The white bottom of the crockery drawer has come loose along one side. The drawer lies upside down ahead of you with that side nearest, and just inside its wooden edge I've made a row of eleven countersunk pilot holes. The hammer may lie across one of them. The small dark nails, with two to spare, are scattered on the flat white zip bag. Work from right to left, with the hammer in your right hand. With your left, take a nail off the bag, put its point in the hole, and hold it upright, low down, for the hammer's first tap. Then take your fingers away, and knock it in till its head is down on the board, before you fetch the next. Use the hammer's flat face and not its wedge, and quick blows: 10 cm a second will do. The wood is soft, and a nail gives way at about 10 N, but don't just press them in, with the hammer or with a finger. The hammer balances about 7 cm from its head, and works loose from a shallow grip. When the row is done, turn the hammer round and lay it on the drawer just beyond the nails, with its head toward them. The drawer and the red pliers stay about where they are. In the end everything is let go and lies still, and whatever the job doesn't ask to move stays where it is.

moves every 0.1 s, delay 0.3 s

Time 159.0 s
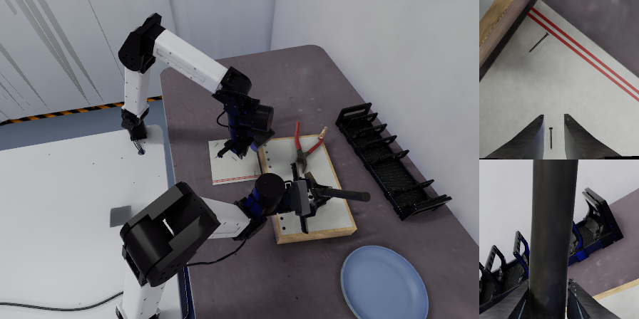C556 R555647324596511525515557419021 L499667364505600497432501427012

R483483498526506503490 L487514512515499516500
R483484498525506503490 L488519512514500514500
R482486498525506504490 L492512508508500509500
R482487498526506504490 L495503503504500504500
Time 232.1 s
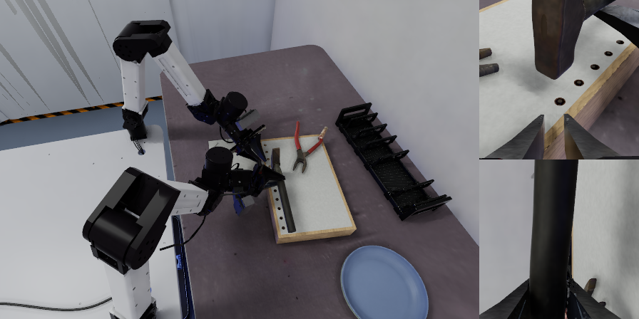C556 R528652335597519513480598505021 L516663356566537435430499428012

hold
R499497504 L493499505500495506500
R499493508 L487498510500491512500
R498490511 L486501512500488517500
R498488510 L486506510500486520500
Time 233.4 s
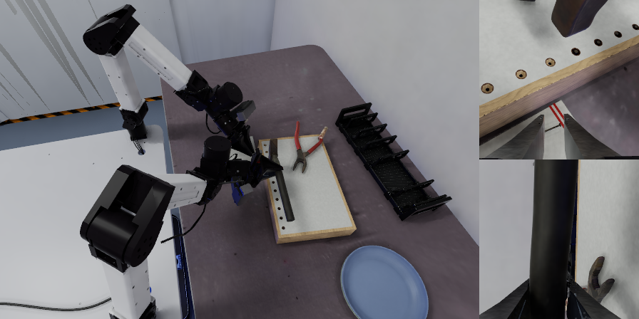C556 R526649341597521514479598502021 L506662363561566455462475411012

R501496499 L486504511500485518500
R500498500 L486504511501485518500
L486504510501486519500
L486505510500486519500
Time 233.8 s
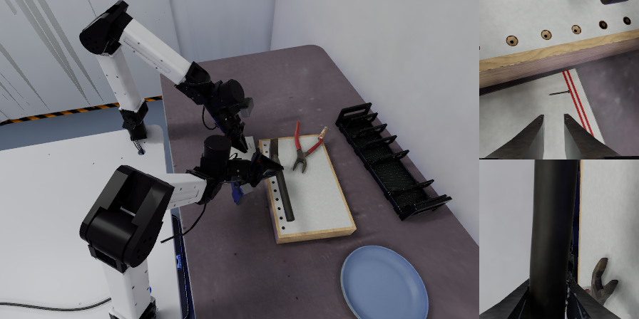C556 R527648341597520514479598503021 L502663367551578465484468407012

L486506511500485519500
L486505512501485518500
L487505512501485518500
L487506511501485519500
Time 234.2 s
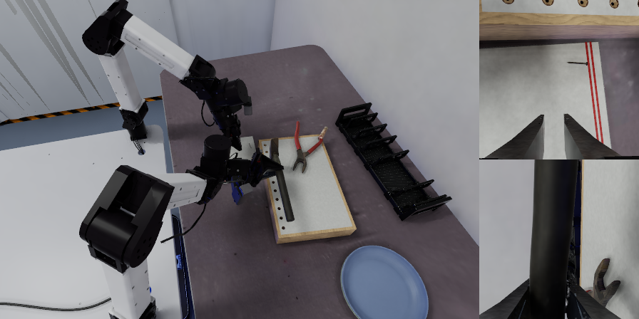C556 R527648341597520513480598504021 L497664370535590472510467406012

L487507511501486519500
L486507510501486519500
L487506510501486518500
L488506508501486518500
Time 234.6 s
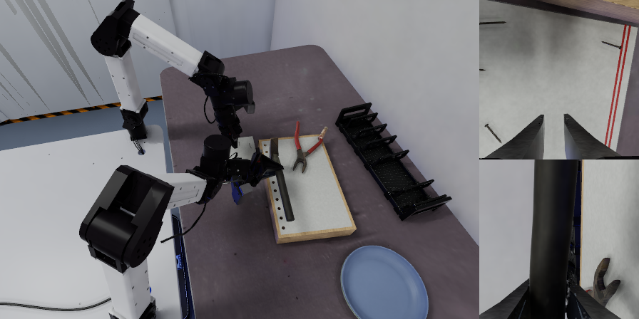C556 R527648341597520513480598504021 L493666373517596477533472410012

L488507507501486519500
L488507507501486519500
L488507507501486519500
L489507506501486519500
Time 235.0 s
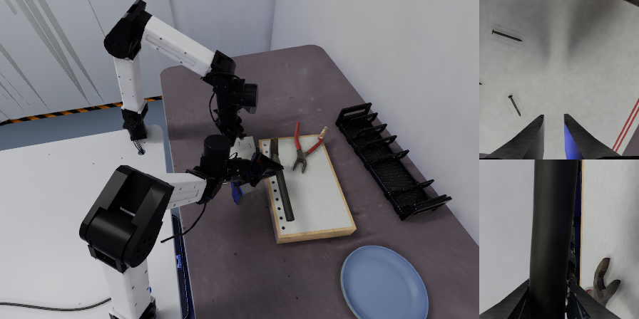C556 R527648341597520513480598504021 L490668376502598478551481416012

L491508504501489515500
L492508503501493510500
L494507503501495507500
L495507503501496506500
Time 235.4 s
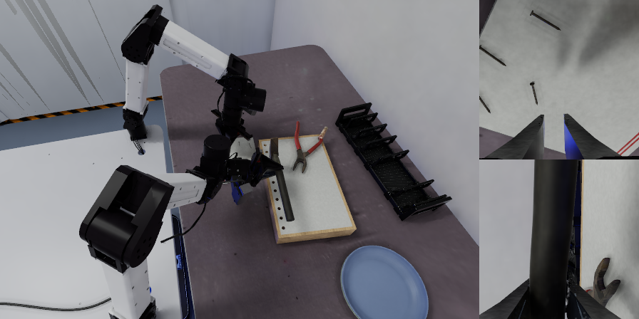C556 R527648341597520513480598504021 L488671378484596477567494426012

L495507503501496506500
L495507503501496506500
L496504503501497504500
L496501502501499503500
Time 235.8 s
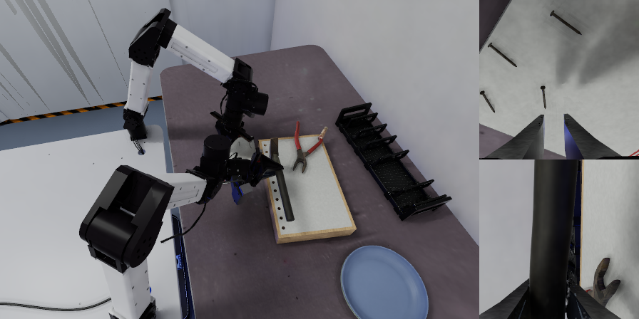C556 R527648341597520513480598504021 L487674378478595476572499430012

L496500502
L496500502
L496500502
L496500502
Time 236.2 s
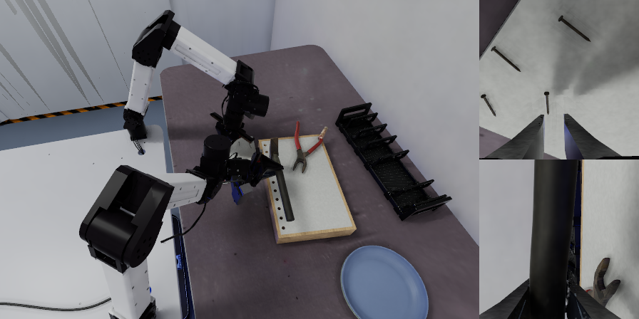C556 R527648341597520513480598504021 L486675379476594475573501432012

L497501502
L499501501
hold
hold
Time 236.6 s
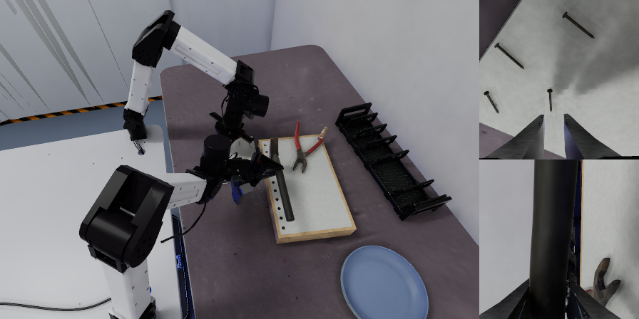C556 R527648341597520513480598504021 L486675379475593475573502432012

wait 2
L500506500
L500512500500499500500
L499515500
L498514500
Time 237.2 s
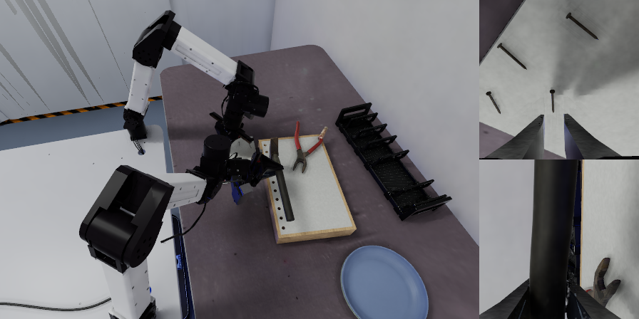C556 R527648341597520513480598504021 L486675379474593476573502432012

L499509500
L500505500
L499505500500500500488
L499505500500500500488
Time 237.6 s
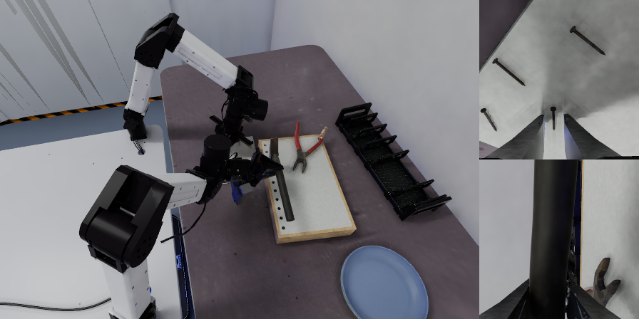C556 R527648341597520513480598504021 L485679379474593475574502433012

L499505501
L500505501
L500505501
L500504501
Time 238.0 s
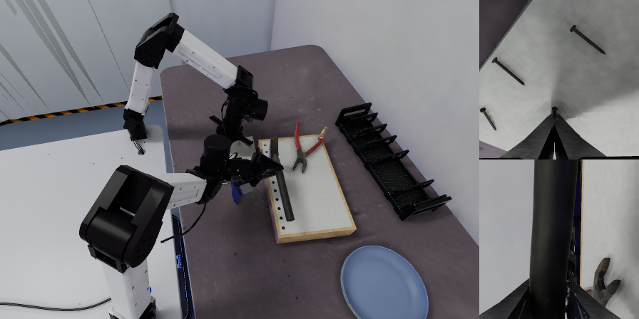C556 R527648341597520513480598504021 L485679379474593475574502433000

L503491499501503495500
L506478498501506491500
L507476497501510486500
L507482497500513484500
L508489497500514483500
L509491496501515482500
